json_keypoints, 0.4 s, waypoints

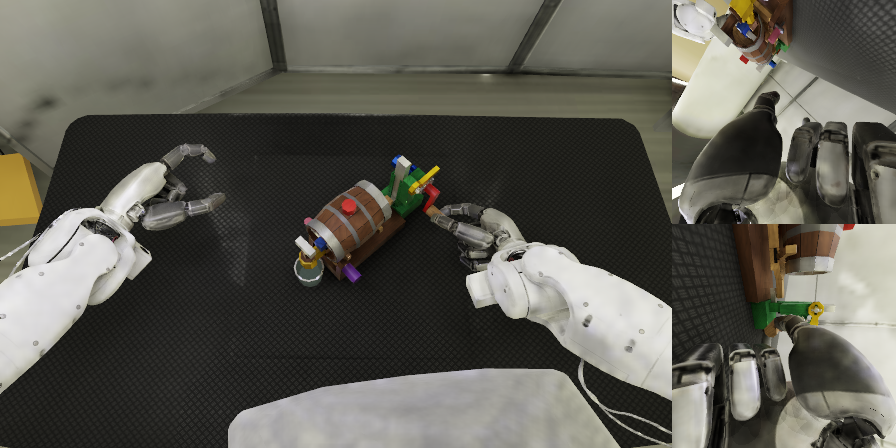R 532 -120 64, 41 83 -37, -48 54 69, 16, tips -37 -85 195, -35 -106 195, -18 -77 99, 1 -78 93, 19 -85 82. L 546 252 148, 29 -82 -49, 95 32 2, 60, tips -55 64 200, -54 135 201, -21 74 101, -1 77 95, 18 83 84. Camera 176 52 786, 42 0 -91, 1 -100 0
{"right": {"points": [482.3, -220.4, 107.6, 540.5, -130.0, 51.3, 523.3, -110.7, 75.9], "thumb": [-37.4, -85.1, 195.5], "index": [-35.0, -105.6, 195.4], "middle": [-18.5, -76.9, 99.2], "ring": [1.3, -78.3, 93.2], "little": [19.1, -84.8, 82.0]}, "left": {"points": [511.1, 350.7, 207.4, 583.5, 265.0, 149.1, 508.1, 239.5, 147.3], "thumb": [-55.0, 64.5, 199.6], "index": [-53.6, 134.7, 200.6], "middle": [-21.0, 74.2, 101.4], "ring": [-1.0, 76.8, 94.7], "little": [17.6, 82.9, 83.7]}}

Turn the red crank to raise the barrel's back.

{"right": {"points": [480.3, -217.8, 108.5, 534.5, -123.0, 57.7, 524.8, -112.2, 71.5], "thumb": [-37.6, -84.8, 195.7], "index": [-35.0, -105.8, 195.5]}, "left": {"points": [510.9, 350.7, 207.3, 585.1, 265.6, 149.1, 506.7, 238.9, 147.2], "thumb": [-54.9, 64.7, 199.6], "index": [-53.4, 134.3, 200.6], "little": [17.5, 83.1, 83.5]}}
